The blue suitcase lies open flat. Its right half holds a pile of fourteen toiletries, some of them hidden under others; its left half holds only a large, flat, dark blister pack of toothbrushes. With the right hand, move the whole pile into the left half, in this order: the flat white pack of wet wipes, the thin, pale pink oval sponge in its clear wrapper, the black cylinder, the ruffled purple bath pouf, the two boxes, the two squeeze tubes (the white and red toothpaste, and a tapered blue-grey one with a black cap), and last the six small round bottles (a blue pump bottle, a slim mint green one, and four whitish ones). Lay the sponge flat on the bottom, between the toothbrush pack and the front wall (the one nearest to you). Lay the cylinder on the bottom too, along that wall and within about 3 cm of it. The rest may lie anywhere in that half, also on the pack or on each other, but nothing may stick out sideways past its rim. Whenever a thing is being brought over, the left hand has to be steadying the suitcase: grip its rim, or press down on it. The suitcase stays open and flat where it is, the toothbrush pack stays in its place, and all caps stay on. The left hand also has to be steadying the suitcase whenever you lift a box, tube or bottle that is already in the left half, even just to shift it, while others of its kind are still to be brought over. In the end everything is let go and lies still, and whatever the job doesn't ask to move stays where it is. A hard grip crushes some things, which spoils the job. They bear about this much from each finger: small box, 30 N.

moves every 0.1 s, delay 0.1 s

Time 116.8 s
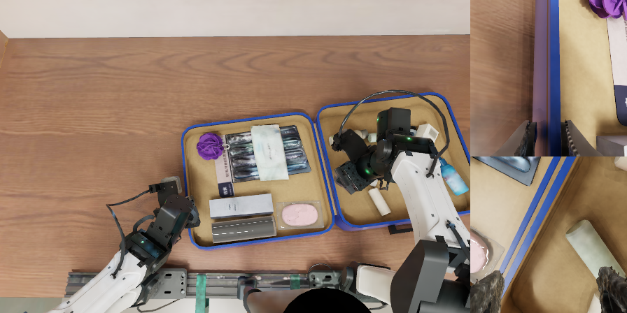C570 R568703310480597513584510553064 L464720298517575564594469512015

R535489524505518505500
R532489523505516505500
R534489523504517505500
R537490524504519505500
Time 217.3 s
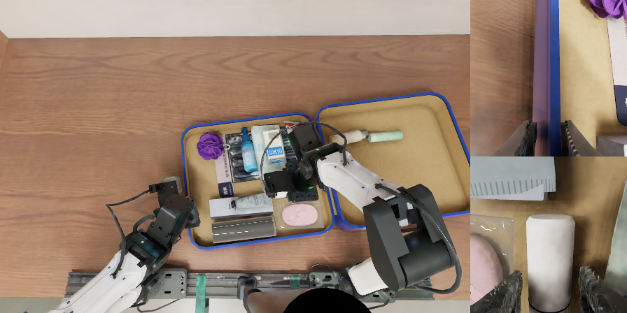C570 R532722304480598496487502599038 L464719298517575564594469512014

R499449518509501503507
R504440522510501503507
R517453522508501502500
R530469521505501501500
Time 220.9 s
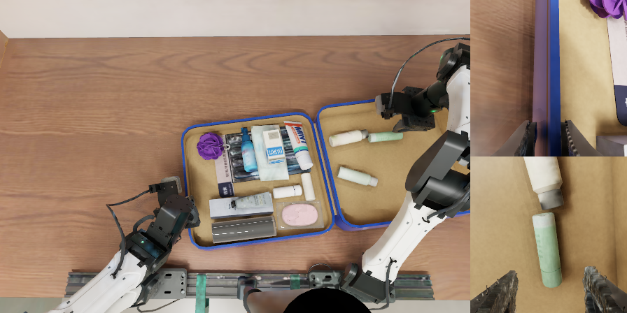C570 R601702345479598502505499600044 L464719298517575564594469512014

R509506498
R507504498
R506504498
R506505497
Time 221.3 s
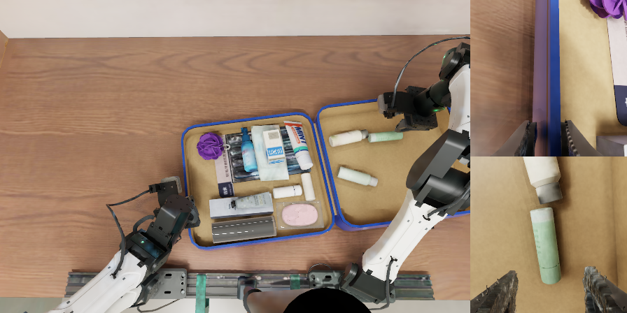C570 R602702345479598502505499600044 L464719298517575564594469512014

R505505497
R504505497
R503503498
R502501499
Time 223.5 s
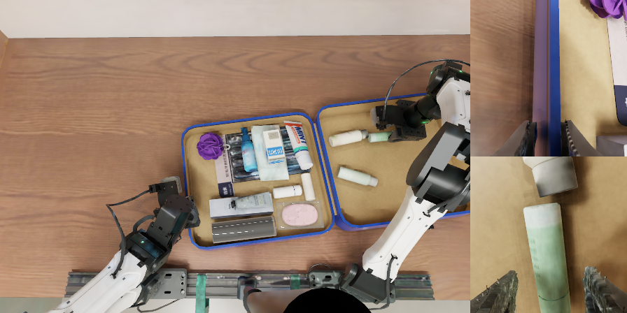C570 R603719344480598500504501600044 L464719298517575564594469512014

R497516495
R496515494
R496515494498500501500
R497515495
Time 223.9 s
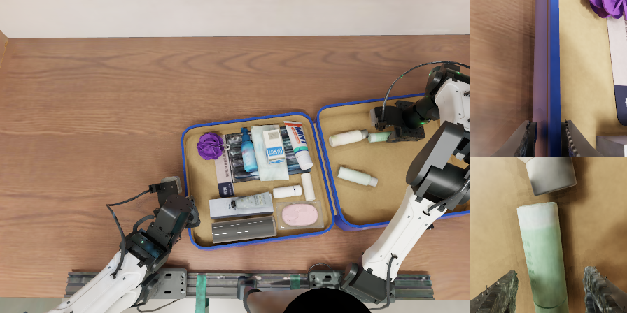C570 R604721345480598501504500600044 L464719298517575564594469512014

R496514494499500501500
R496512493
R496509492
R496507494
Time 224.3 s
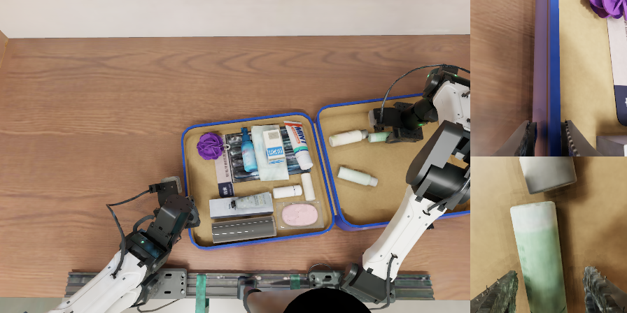C570 R604723345480598501504500600044 L464719298517575564594469512014

R496506494
R496506494498500501494
R497505495498500501494
R498503497499500501489
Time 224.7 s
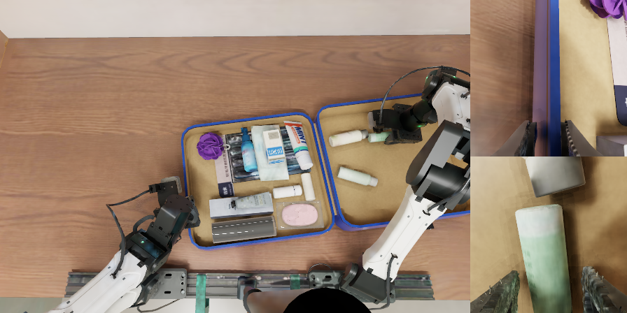C570 R603724344480598500504501600039 L464719298517575564594469512014

R498501499500500501489
R499501499500500501489
R499500500500500500489
R499500500500500500489
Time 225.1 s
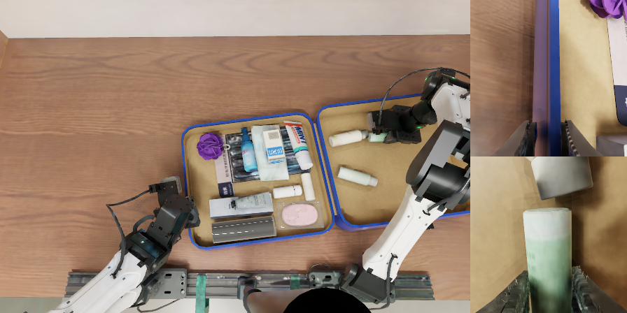C570 R603725343479598499504501600025 L464719298517575564594469512014

R499500500500500500489
R499500500500500500494
R499500500500500500494
R499500500500500500494
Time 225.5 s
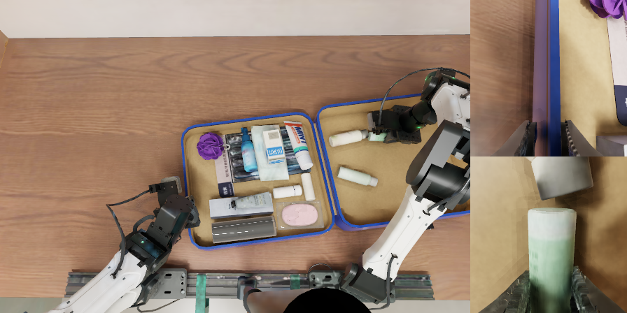C570 R603725343479598499504501600025 L464719298517575564594469512014

R500500500500501500504
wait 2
R500493502501500500500
R502487505502500499500
R503475507504500499500
R505464511505500498500
R507445516508500497500
R509431523511500495500
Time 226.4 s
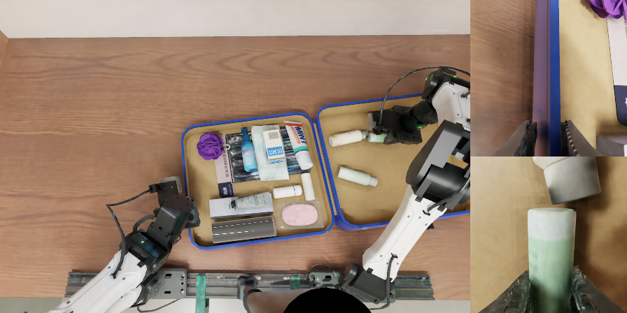C570 R603721343478598497504504600025 L464719298517575564594469512014

R498435512509501496500
R485442501506501497500
R476449490503501499500
R477461492
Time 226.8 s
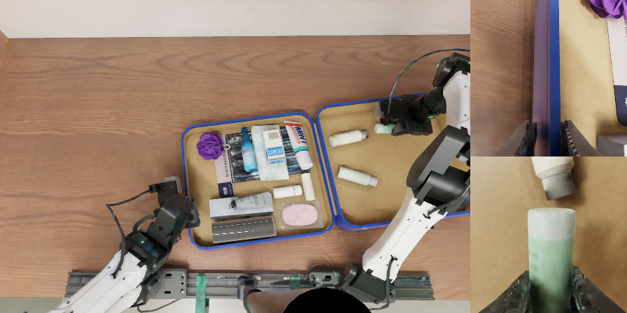C570 R601707342479598499505502600025 L464719298517575564594469512014

R471471488501501500500
R467478485500502500500
R461478482500502500500
R458478485
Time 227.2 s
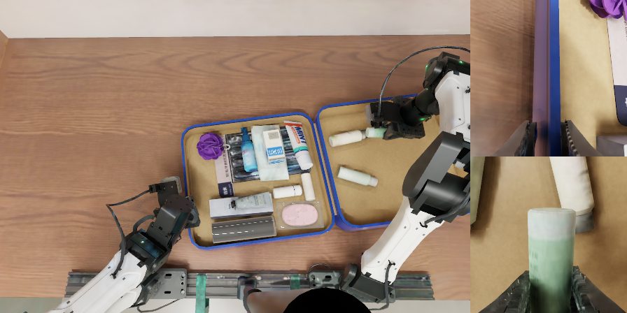C570 R590705336478597493504508600025 L464719298517575564594469512014

R458479488504503499500
R457481488504503499500
R456483489504504500500
R456484490505504500500
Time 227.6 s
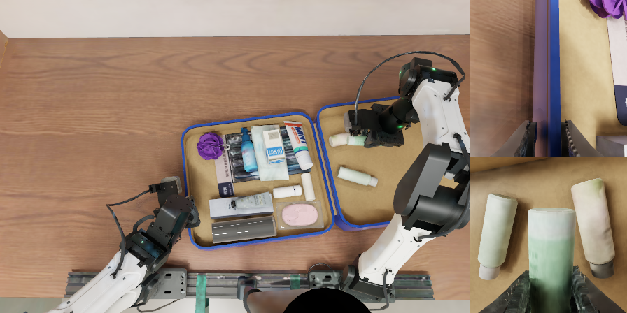C570 R577703330479598493504508600025 L464719298517575564594469512014

R457484492506504500500
R457484490505504500500
R456484489505505501500
R456485489504505501500
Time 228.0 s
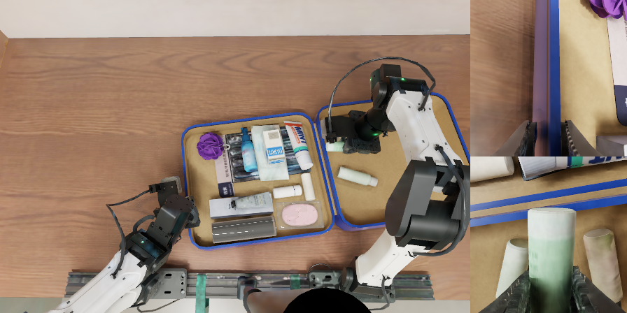C570 R563703326481598495504506600025 L464719298517575564594469512014

R469485493504505501500
R469486493504505501500
R466487492504504501500
R458486488504503501500
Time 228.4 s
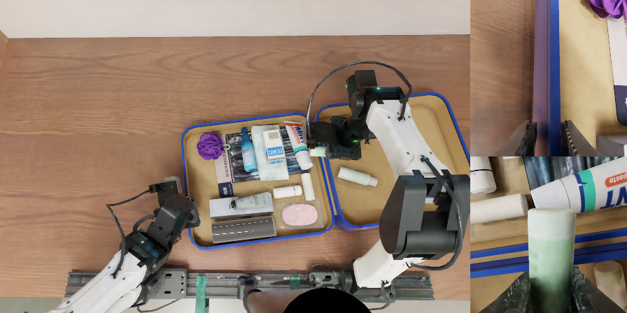C570 R552703323481598495506506600025 L464719298517575564594469512014

R469486493504503501500
R470486492504505502500
R466487491504505502500
R458487487504504502500
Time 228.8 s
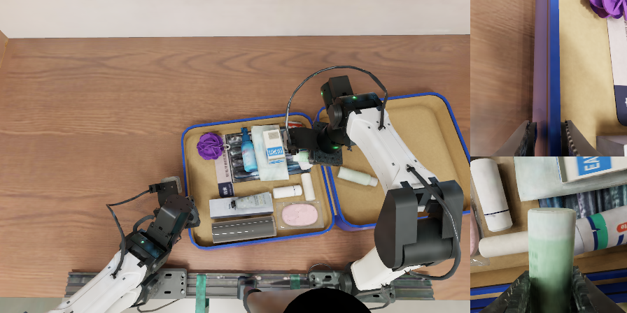C570 R541702319481598496507505600025 L464719298517575564594469512014

R468486492504504502500
R470486492503505501500
R466487491503505501500
R459487489504504501500
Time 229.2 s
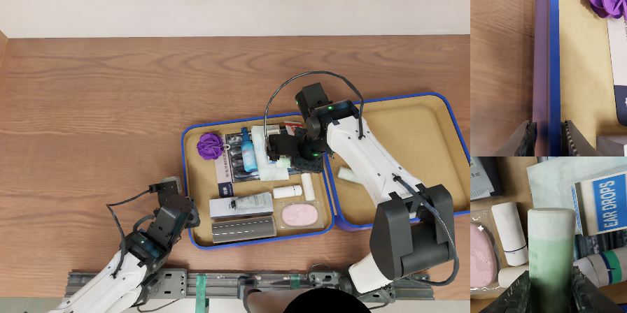C570 R530702315481598496508506600025 L464719298517575564594469512014

R471487493504504501500
R473489492504505501500
R469492491504505501500
R461494487503504500500
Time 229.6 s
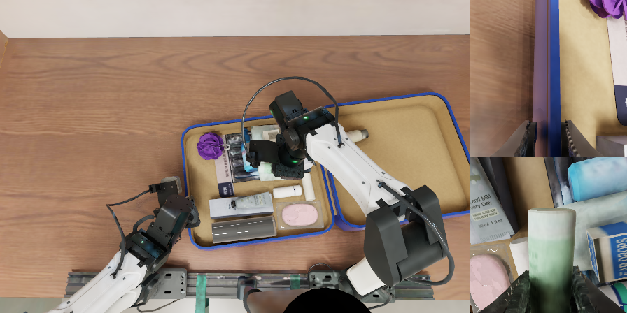C570 R519703312481598497509505600025 L464719298517575564594469512014

R473493491503504500500
R478503493502504500500
R479515494501504499500
R480522489500503497500
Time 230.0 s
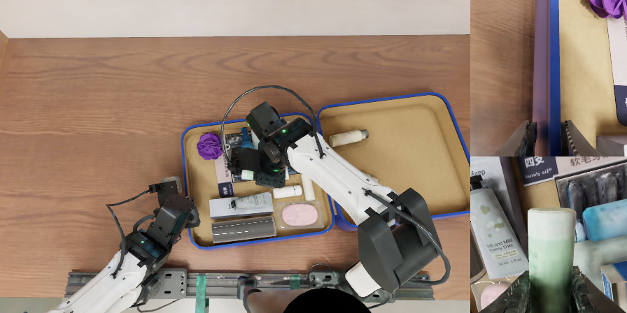C570 R509704308480598499510503599025 L464719298517575564594469512014

R487528491499503497500
R495526498500503498500
R499522502501503498500
R499518503502502499500
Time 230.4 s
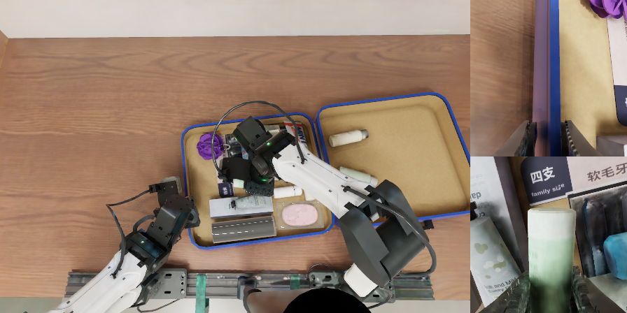C570 R506714306481598498511504599025 L464719298517575564594469512014

R498514503
R497511503
R497507502
R497506503
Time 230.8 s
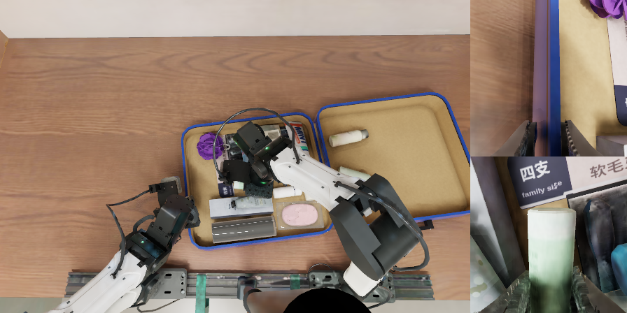C570 R506719306481598499512504599025 L464719298517575564594469512014

R497506503502500500500
R497507503
R498504501
R497504503502500500500
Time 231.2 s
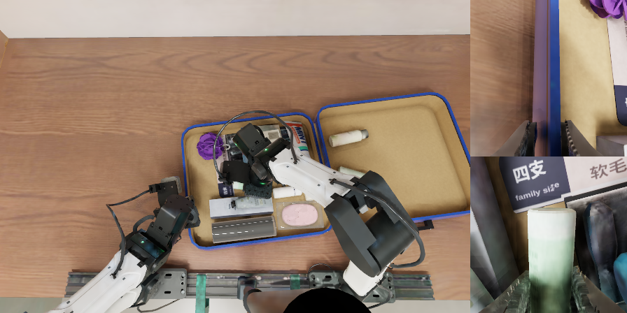C570 R506721307481598499512503599025 L464719298517575564594469512014

R495504504503500501500
R496503503
R498501501
R498499502
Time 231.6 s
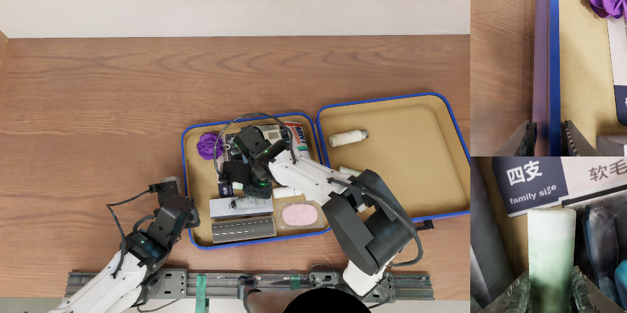C570 R505723307480598500512502599025 L464719298517575564594469512014

R497498502
R497498502
R497498502
R498498503
R498498503
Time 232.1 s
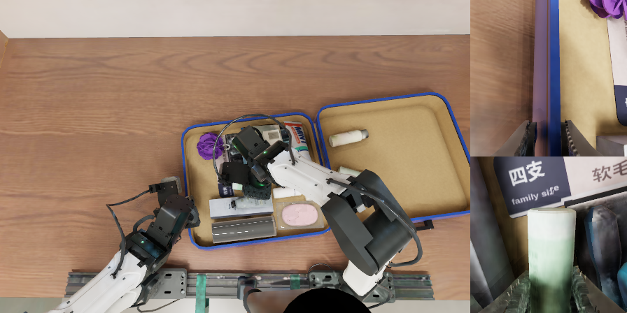C570 R505723307480598501512502599025 L464719298517575564594469512014

R498498503
R498498503
R498498503
R498498503
R498498502
R498498502
R498498502
R499498501
hold
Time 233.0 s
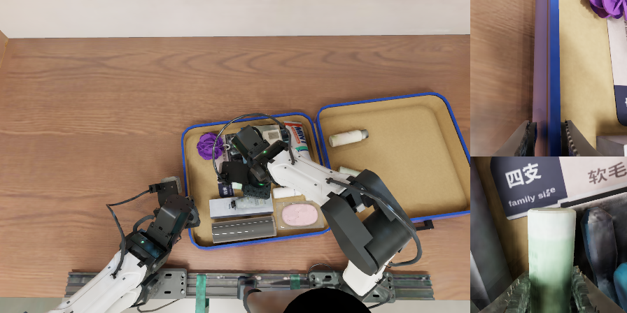C570 R505723308480598502512501599025 L464719298517575564594469512014

hold
hold
R500499500500500500514
R500499500500500500508
hold
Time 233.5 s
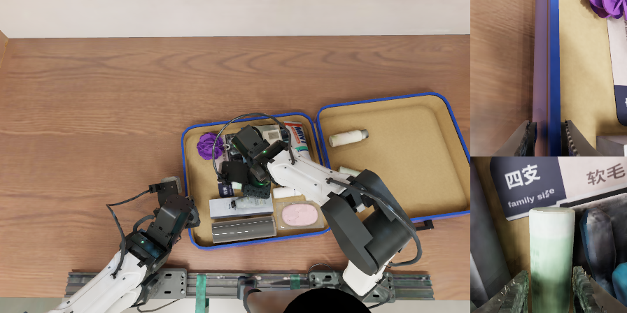C570 R505723308480598502512501599035 L464719298517575564594469512014

hold
hold
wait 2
R498493502501500501500
R496487505502500501500
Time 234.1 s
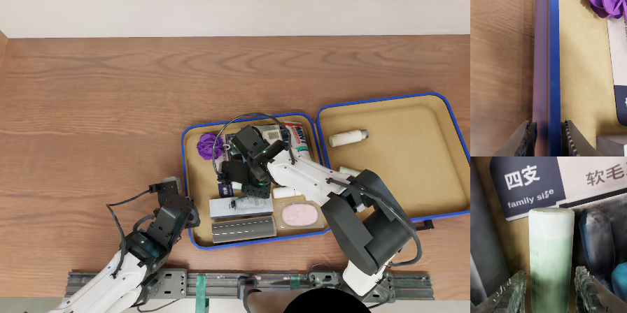C570 R505722308480598502512501599033 L464719298517575564594469512014

R495476506503500502500
R495468506504500503500
R498454508505501504519
R500442511507501505519
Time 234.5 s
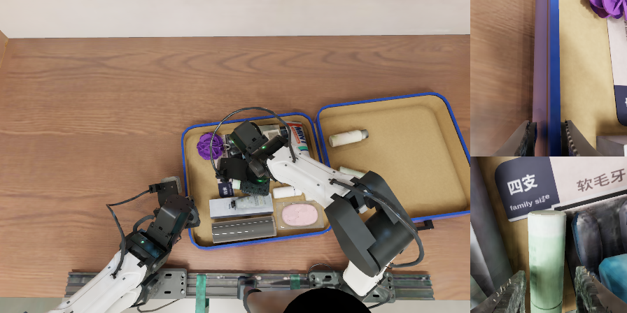C570 R504716309480598501512501599042 L464719298517575564594469512014

R514451510506502504509
R528465506503502501500
R542479502500503498500
R531487501
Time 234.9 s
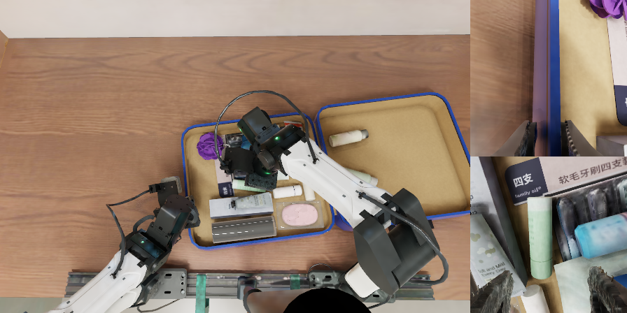C570 R511703310480598504516499599051 L464719298517575564594469512014

R532491500501500500500
R538496496499500499500
R546500494498501498500
R547502494498501499500
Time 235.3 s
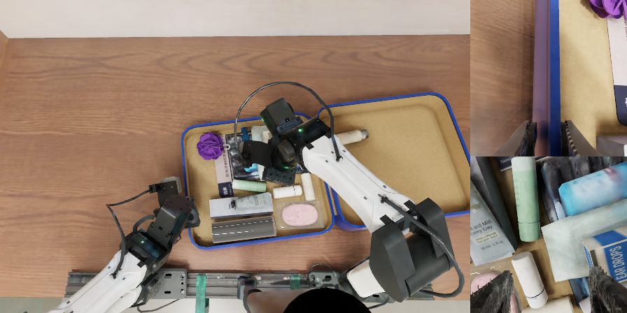C570 R521700312481598506520498598051 L464719298517575564594469512014

R546502494498501500500
R545503494
R543503493498500501500
R543503493
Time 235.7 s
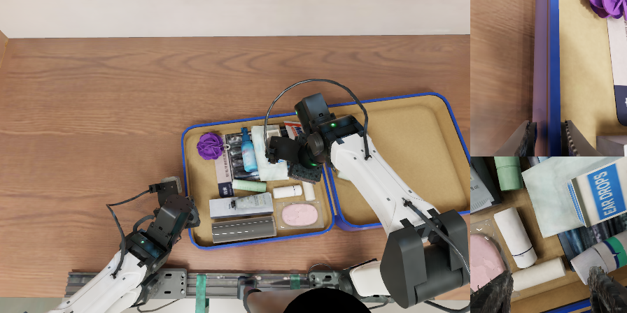C570 R537700314483598506525498597051 L464719298517575564594469512014

R542503493499499502500
R542503493499499502500
R541504492499499502500
R540505492499499502500
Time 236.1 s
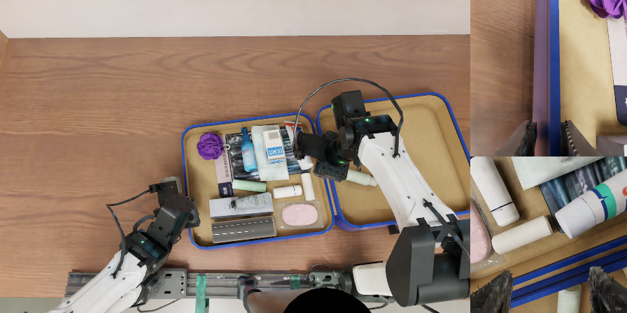C570 R552700315483598507529498596051 L464719298517575564594469512014

R540506491498499502500
R537507491498499503500
R532508492498498503500
R521508492498497503500
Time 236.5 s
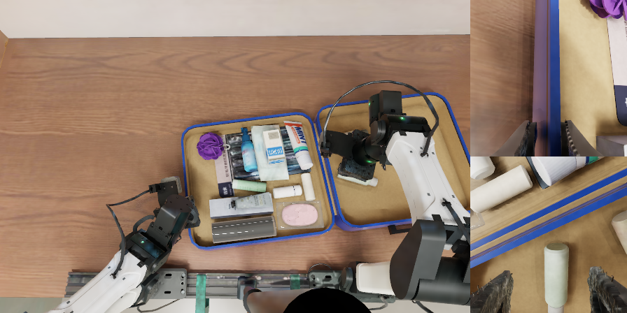C570 R566700316484598509533497594051 L464719298517575564594469512014

R516509493497497503500
R514508494497498503500
R514507495497499503500
R511505497498499503500
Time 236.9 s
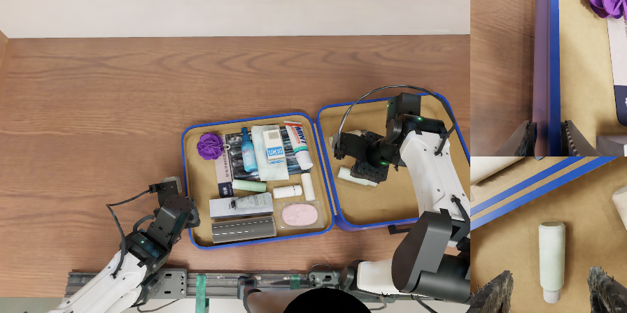C570 R572702314483598507533499594051 L464719298517575564594469512014

R509503499499499503500
R508503500500499503500
R507503499500499503500
R507503499500500503500
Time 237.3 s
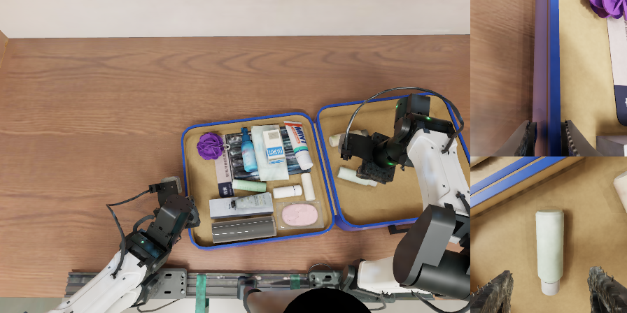C570 R576703314483598507533499594051 L464719298517575564594469512014

R506503499499500503500
R504502499499500503500
R501502499500499503500
R500501499500499503500
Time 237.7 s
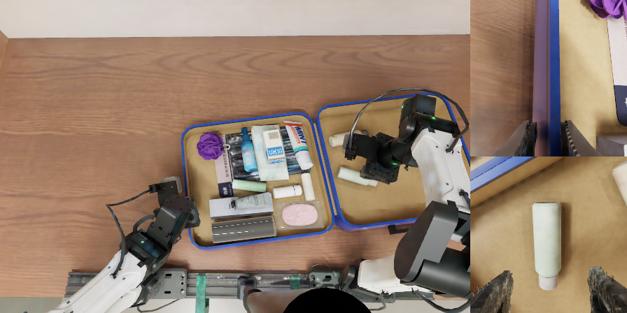C570 R578703314483598507533499594051 L464719298517575564594469512014

R499501499499499503500
R499501499500500503500
R499502499500500503500
R499502498
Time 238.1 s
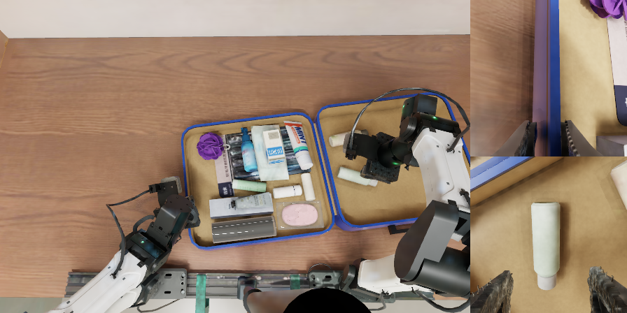C570 R578703315482598507533499594051 L464719298517575564594469512014

R498502497
R499502498
R499502498
R500502498
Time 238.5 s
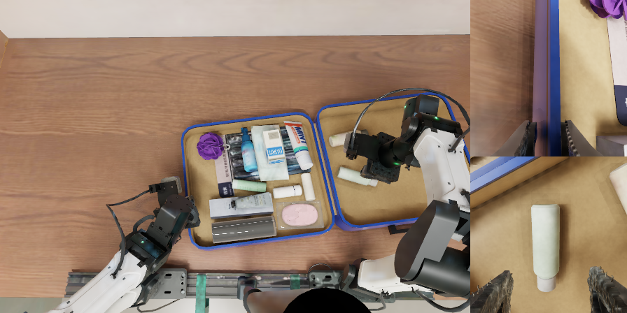C570 R578703315481598508533499594051 L464719298517575564594469512014

R500502498
R500502498
R499502498
R499502498
R500502498
R499502498
R499502498
R499501498
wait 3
R500512495498499500500
R500524490496498501500
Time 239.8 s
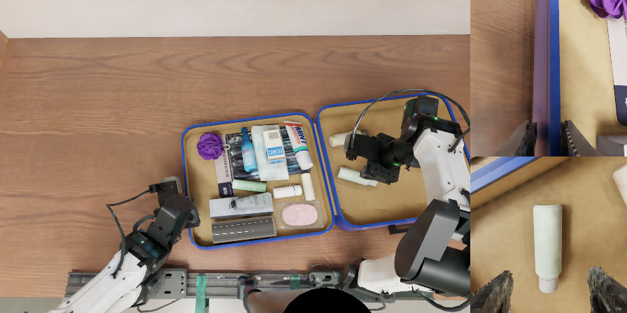C570 R577704314480598506533501594051 L464719298517575564594469512014

R501533490496498501500
R502532494
R502524497
R502519500
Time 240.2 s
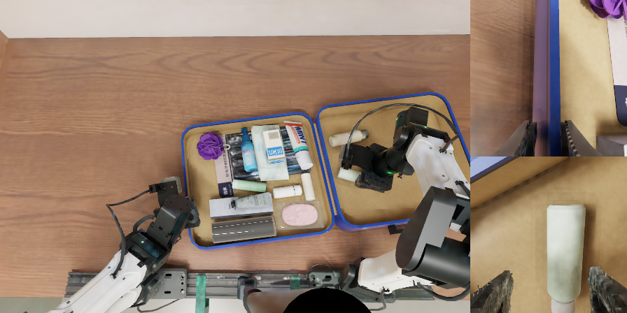C570 R577715311479598502532505595051 L464719298517575564594469512014

R503516503
R503515504501499499500
R503510503
R503507502
